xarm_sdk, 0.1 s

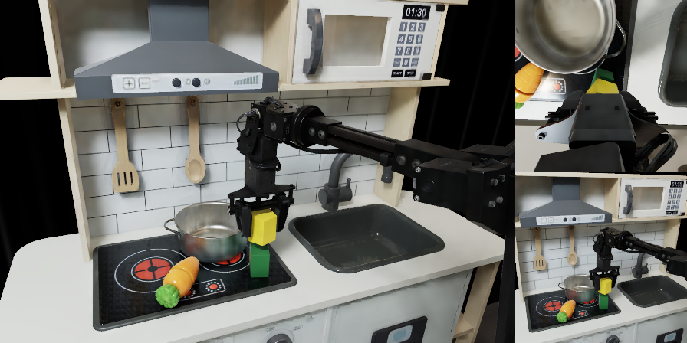R 330 69 79, 0 0 -100, -4 -100 0, 38. Camera -95 293 352, 83 -42 -37, -44 -90 3
arm.set_servo_cartesian([329.8, 69.1, 78.6, -179.8, 0.0, -2.3])
arm.set_gripper_position(630)

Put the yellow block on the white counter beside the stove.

arm.set_servo_cartesian([330.3, 70.1, 82.9, -180.2, 0.1, -1.9])
arm.set_gripper_position(0)
